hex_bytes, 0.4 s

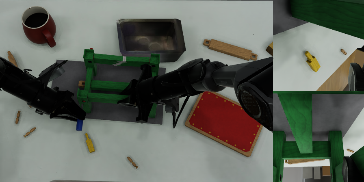R -31 866 357, -70 71 6, -8 0 -100, 14. L -142 861 314, 74 64 -19, 65 -76 -5, 13. Camera 955, 0 92 40, 100 0 0

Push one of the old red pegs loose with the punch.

800800800800800800FFF82F803800800800800FFF
